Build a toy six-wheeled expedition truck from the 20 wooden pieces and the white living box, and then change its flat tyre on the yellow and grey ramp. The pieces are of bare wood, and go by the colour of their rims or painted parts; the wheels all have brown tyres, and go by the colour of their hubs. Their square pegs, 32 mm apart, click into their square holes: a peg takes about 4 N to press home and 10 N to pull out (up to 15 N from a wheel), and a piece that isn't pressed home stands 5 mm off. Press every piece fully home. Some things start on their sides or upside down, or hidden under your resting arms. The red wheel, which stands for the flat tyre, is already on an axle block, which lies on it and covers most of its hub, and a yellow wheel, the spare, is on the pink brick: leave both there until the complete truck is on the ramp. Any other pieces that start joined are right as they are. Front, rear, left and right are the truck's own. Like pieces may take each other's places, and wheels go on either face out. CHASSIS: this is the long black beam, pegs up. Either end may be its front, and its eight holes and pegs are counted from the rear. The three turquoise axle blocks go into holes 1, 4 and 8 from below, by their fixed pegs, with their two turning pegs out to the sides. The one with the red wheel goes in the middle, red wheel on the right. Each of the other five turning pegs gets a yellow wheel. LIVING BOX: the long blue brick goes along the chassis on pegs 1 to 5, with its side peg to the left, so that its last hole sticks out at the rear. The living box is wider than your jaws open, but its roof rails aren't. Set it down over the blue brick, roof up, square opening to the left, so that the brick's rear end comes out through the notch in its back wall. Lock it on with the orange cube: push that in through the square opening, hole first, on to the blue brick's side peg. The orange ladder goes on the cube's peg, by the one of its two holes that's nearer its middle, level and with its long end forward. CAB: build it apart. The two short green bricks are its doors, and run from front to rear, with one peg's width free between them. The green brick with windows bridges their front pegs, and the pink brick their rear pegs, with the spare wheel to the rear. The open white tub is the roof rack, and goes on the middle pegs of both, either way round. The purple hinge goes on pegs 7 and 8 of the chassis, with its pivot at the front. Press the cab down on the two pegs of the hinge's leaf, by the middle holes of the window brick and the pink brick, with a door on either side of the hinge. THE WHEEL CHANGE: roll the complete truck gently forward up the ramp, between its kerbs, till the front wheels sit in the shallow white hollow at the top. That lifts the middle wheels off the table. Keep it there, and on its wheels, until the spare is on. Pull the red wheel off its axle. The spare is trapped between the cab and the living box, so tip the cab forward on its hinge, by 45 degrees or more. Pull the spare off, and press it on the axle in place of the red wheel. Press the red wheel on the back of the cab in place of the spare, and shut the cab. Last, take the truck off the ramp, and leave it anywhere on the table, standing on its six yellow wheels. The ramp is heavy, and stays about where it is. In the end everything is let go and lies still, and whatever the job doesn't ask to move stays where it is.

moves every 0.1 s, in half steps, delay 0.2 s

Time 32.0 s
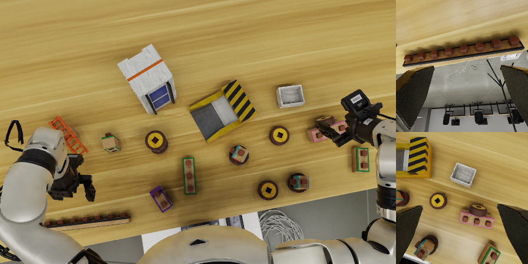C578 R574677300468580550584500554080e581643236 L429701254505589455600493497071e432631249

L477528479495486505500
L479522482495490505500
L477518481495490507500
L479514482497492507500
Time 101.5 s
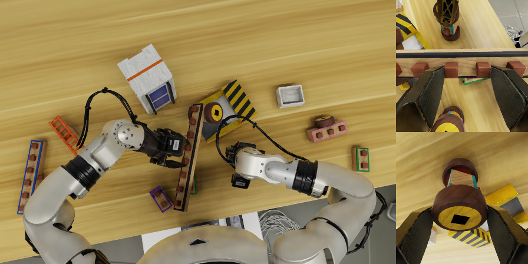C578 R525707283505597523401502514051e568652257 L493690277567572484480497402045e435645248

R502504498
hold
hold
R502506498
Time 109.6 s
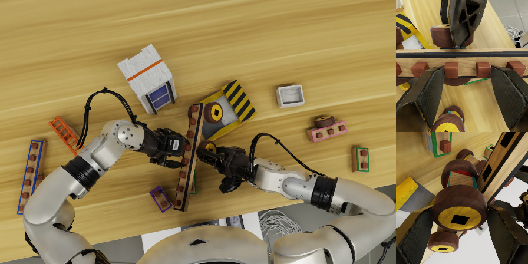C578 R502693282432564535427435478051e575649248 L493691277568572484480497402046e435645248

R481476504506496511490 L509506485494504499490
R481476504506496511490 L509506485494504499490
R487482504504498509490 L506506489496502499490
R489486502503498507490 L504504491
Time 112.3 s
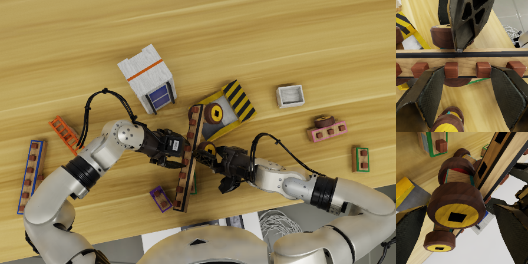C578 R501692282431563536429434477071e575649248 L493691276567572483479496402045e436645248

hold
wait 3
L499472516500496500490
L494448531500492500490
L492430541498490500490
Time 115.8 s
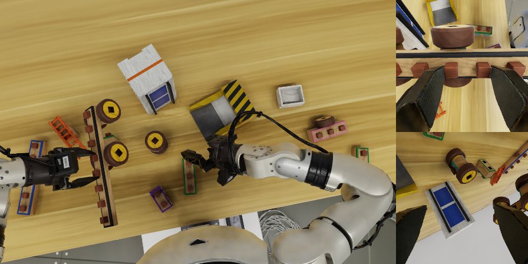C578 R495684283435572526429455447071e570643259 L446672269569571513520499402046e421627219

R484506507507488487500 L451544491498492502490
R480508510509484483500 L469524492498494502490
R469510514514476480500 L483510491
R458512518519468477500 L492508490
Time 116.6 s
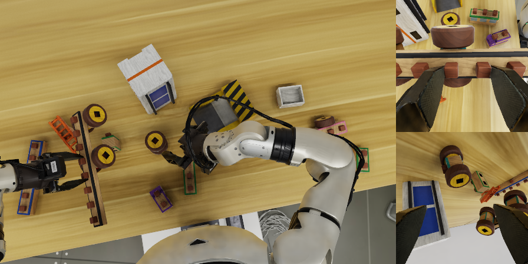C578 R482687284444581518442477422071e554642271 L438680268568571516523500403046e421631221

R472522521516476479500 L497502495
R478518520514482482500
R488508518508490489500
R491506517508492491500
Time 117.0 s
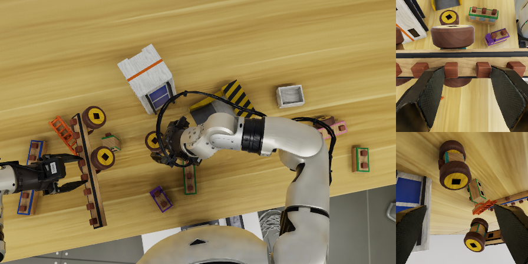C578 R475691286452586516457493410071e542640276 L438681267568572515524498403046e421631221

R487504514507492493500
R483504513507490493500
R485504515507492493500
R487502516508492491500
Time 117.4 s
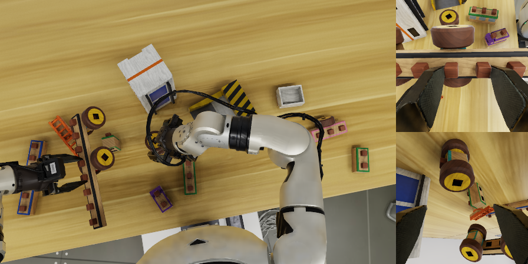C578 R473693287455588515462497407071e536639276 L437681267568572515524498403046e421631221

R487502514510492492500
R489502514507494493500
R494498511505496497500
R496494511
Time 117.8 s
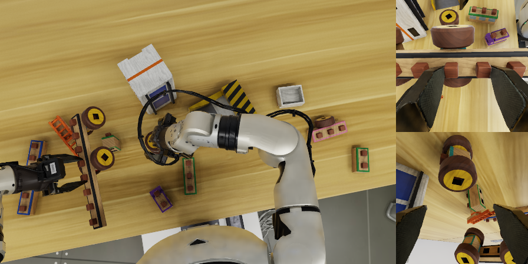C578 R471695287458589516467501405071e532638276 L437681267568572515524498403046e421631221

R498492510
R498492510
R497492507
R496492509
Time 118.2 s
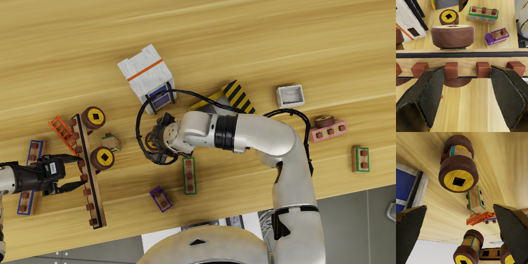C578 R471695288459590515468501405071e531638276 L437681267568572515524498403046e421631221

R497494507
R497496506
hold
hold
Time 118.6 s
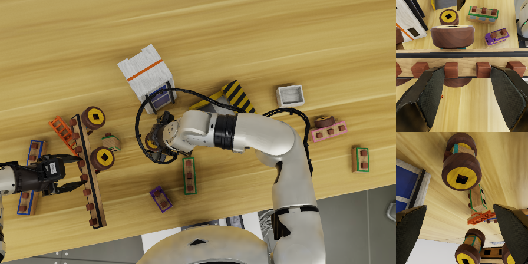C578 R471695289459590517468503405071e531638277 L437681267568572515524498403046e421631221

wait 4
R498522498500504500500
R498540498498506500500
R500542500498506500500
R504538503
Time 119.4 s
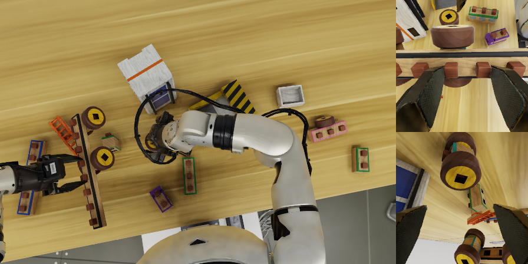C578 R470696288458589516468502405071e531639276 L437681267568572515524498403046e421631221

R502536500
R504534499
R506524501
R504520499
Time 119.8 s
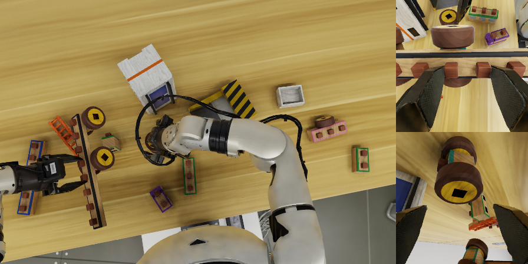C578 R469702288459590517466502406071e529642275 L437681267568572515524498403046e421631221

R503522496
R505524497
R505524497
R505524497
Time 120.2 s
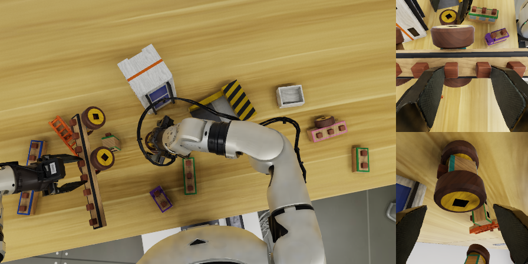C578 R469705289459589517465502406071e528644274 L437681267568572515524498403046e421631221

R505520497
R504512499
R505508497
R505508497
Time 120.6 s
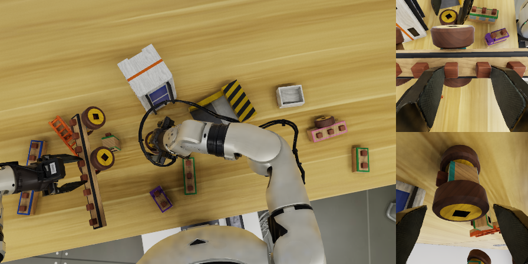C578 R469707289459589517465502406071e528645274 L437681267568572515524498403046e421631221

R503508494
R505508497
R503506496
R502504498
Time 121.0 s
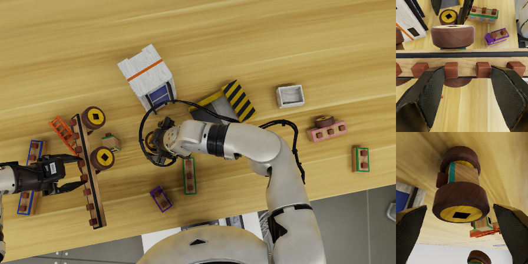C578 R470707289459590517465502406071e528645274 L437681267568572515524498403046e421631221

hold
hold
hold
R500500500500500500460
R500500500500500500460
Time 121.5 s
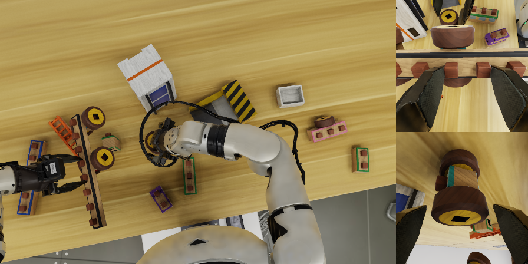C578 R470708288459590517466502406071e528645274 L437681267568572515524498403046e421631221

R500500500500500500460
R500500500500500500460
R500500500500500500460
R500500500500500500460
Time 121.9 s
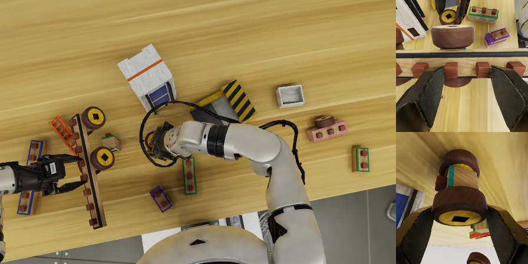C578 R470708288459590517466502406051e528645274 L437681267568572515524498403046e421631221

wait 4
R504470499498504502490
R509440498495508503490
R503444494493506503490
R511454486484514507490
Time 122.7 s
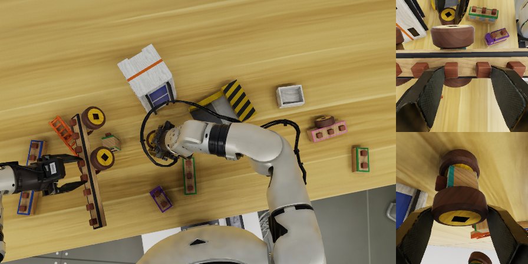C578 R472705289460590518463502407051e530644274 L437681267568572515524498403046e421631221

R527462487478524510490
R535460486471532513490
R532462482469532514490
R530464481469532514490
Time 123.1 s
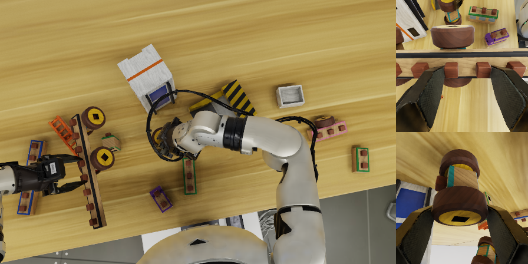C578 R477698288459590514451491413051e538642275 L437681267568572515524498403046e421631221

R530464483469532512490
R527464485469532512490
R529466487469534512490
R529468487469534512490
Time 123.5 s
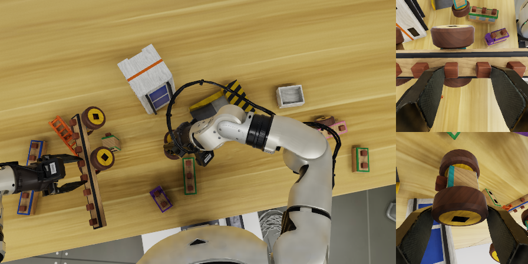C578 R484694287457590507435475429051e547642274 L437681267568572515524498403046e421631221

R527470489469534512490
R524470490469532510490
R524472492468532510490
R524474492468534510490
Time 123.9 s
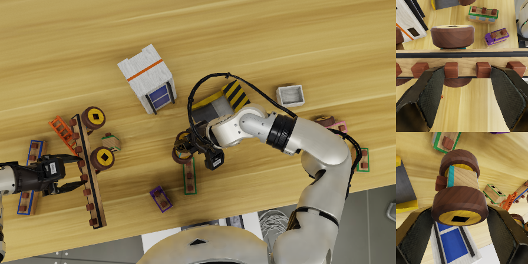C578 R491690286455589501423461450051e555641272 L437681267568572515524498403046e421631221

R524476492468534508490
R524476492468534508490
R523478494468534508490
R523480494466534506490
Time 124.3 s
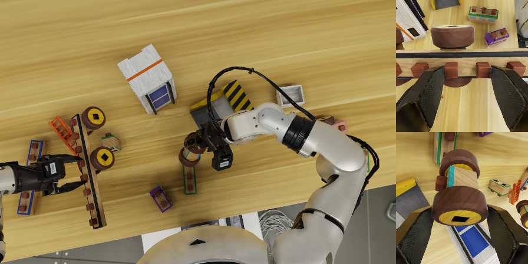C578 R496688286452588495416453472051e560640269 L437681267568572515524498403046e421631221

R521480496466534506490
R521482496466534506490
R523486498467534504490
R521488498467534502490
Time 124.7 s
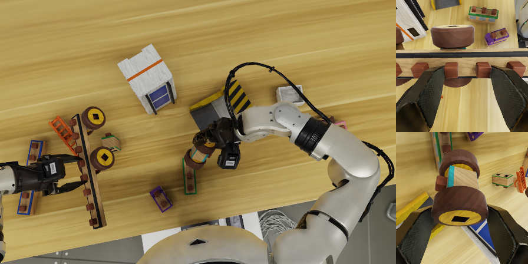C578 R502686285450586488414449499051e564638267 L437681267568572515524498403046e421631221

R521490496465534501490
R521494496465534501490
R521494496465534499490
R521494498465534499490
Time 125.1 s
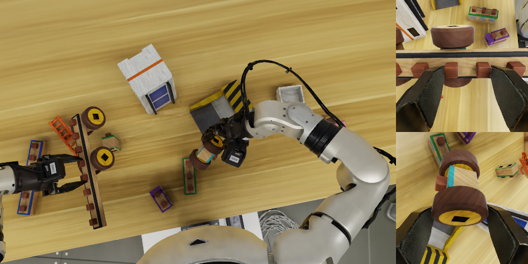C578 R506685285447583482416452526051e567637265 L437681267568572515524498403046e421631221

R521496498464534499490
R519498498464534497490
R519498498464534497490
R517498497468530496490 L516478513500502502490
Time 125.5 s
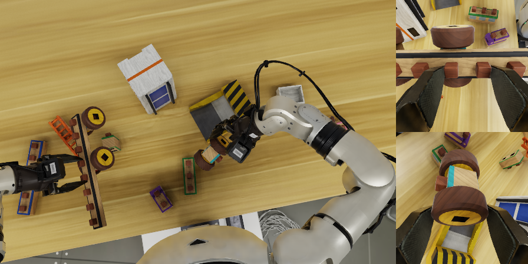C578 R511686285445580476424464554051e569637263 L437681267568572515524498403046e421631221

R515498499474526497490 L532456524
R513498498476522497490 L545442533499502504490
R508498500484516499490 L532464523
R508500500484516499490 L533462521
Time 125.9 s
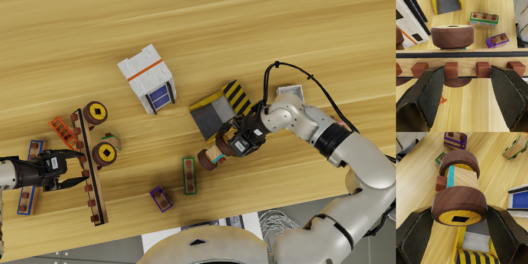C578 R514687284443577471432477570051e570636262 L441674270567572515524498403045e421628221

R508500500482518497490 L536454523499500504490
R511500498478520496490 L545438529501502506490
R508500500484516499490e503508494 L531458520
R508500500484516499490 L532460516
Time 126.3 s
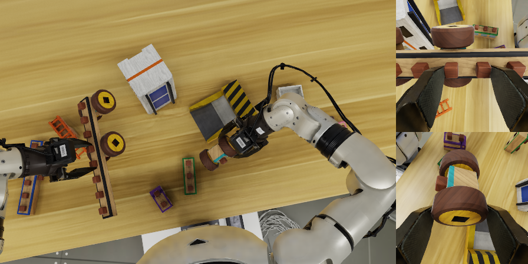C578 R515687284443576469438484577051e570637262 L447667274566574514523498403045e421626222

R506496503482518497490 L542452516497502504490
R506494503480520496490 L551436520499504506490
R504496503486514499490 L537458511
R502498502486514499490 L536462505497500504490
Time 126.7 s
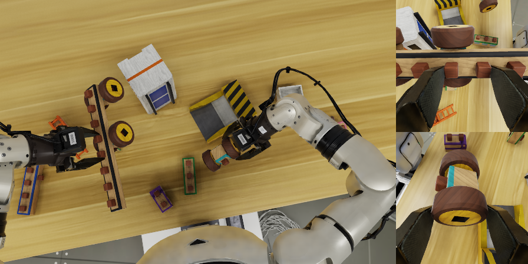C578 R517689283442574466447497584051e570637261 L455657278564576513522498403045e422623225

R504500499482518497490 L546454505499502506490
R507502497476520495490 L560438505501504506490
R505500497484514497490 L540462502
R504502499484514497490 L542478492497500506490
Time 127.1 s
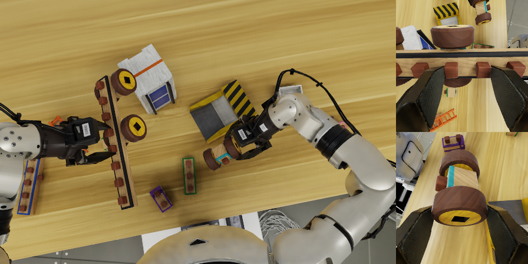C578 R518690283441572464454507589051e570638262 L463649278562578511520498402045e423620229

R505502497480516496490 L558482485498502510490e512476523
R507504497477520494490 L575476480500506512490e518470534
R507504497477520494490 L569512479496504511490
R505504497477520494490 L562544483494500511490
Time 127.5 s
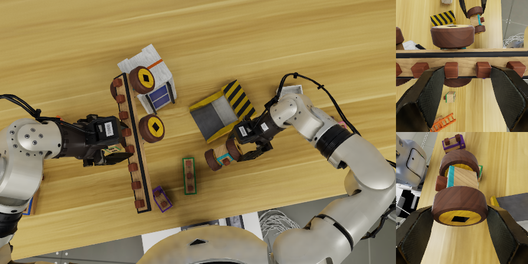C578 R520691282440570461463519591051e570638262 L473643276558581510518499402045e425617234

R503504496477520494490 L560554487496500509490
R500500498485514495490 L538530493501502506490
R500500498485512495490 L530536504501502506490
R503502496483514495490 L534548515503500507490
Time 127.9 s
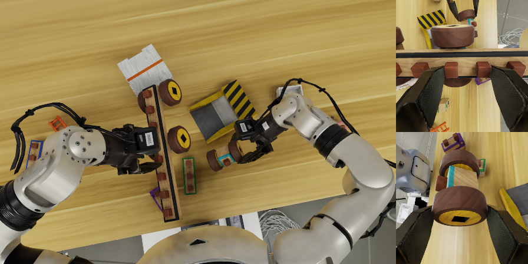C578 R521693281440568459474532591051e569639262 L483651272554584504516494401045e428618241

R503506494479518494490 L544566513501502506490
R502502498485514495490 L526544511
R501502496483512495490 L525544517503500505490
R501504494481514494490 L530552526505500505490
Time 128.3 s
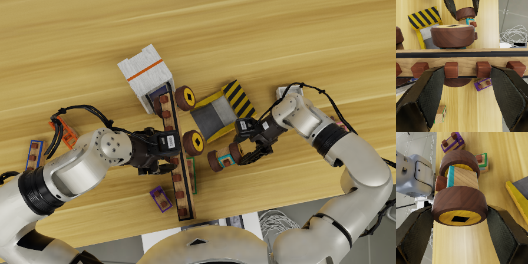C578 R521694280439567457482541589051e568639263 L489660273552585503516494401045e431622247

R501506494479518494490 L537566528503502505490
R500502498485514495490 L521542528507500505490
R501504496483512495490 L523542531507500503490
R501506494481514492490 L528550536508500502490
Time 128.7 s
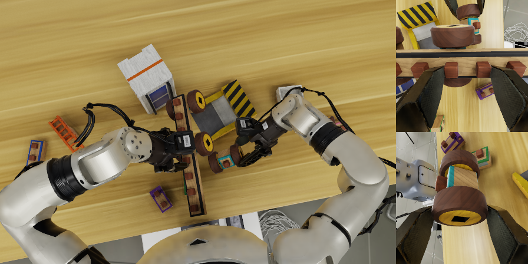C578 R522696279439565455492552585051e567640264 L494671276550587501515493401045e436628252

R501506494479516492490 L537564540
R501502496485512493490 L522542535508498502490
R501504496485512493490 L522542535508500502490
R501506494483514493490 L526544536506500501490
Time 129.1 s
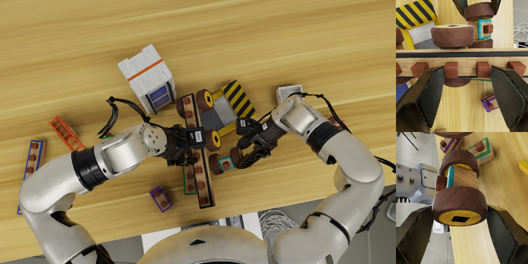C578 R523698277439563452500560580051e566641264 L499679279550587502515493401045e440633256

R499506494481514492490 L532550537506502501490
R499504496483514493490 L522542535506500501490
R500510492478516490490 L514522523506502501490
R500514488472520486490 L508504514506502501490
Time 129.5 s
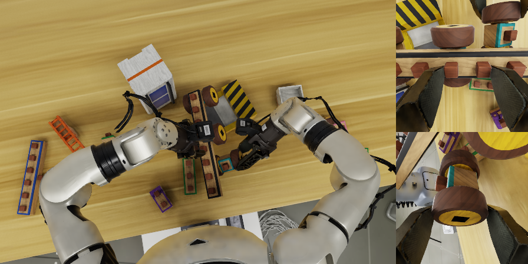C578 R523700276439562450510568572051e564643265 L503689285549587503517494402046e445638258

R499516485468522484490 L507496507506504501490
R501512486470522484490 L507494505506504499490
R500510488476518487490 L507494505506504499490
R500508490480514490490 L509494506506504499490
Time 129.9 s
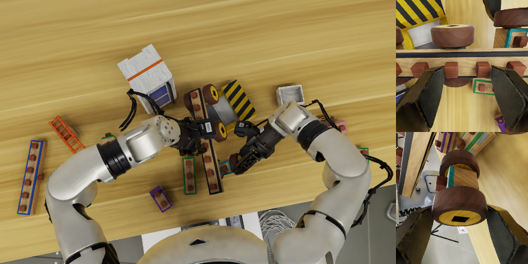C578 R523703272439558446524578558051e562645266 L503691286549587504518494402046e447639259

R500510490481514490490 L507494503
R500510490481514490490 L506494503
R500508490481514490490 L502496502
R502506492487508493490
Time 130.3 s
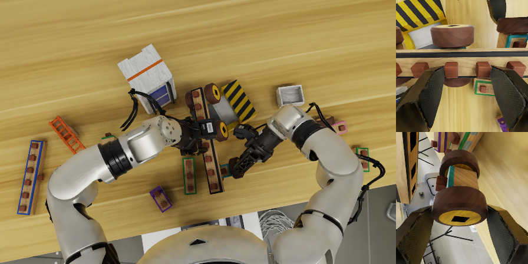C578 R523705271439557445532581548051e560646267 L504690286549587504516496401046e447639259

R503502496493504497490
hold
hold
hold
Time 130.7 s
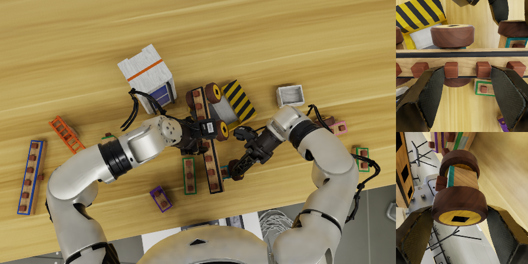C578 R523706269439556444537583541051e559647267 L504690286549587505516496401046e447639259

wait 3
R502498480500502500490
R503498464500504500490
R497496463
R489488473
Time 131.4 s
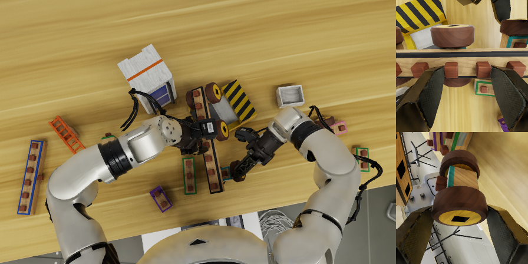C578 R525706266439556444539583540051e561647266 L504690286549587505516496401046e447639259

R488484477502502502490
R487480481
R484478489
R483476495
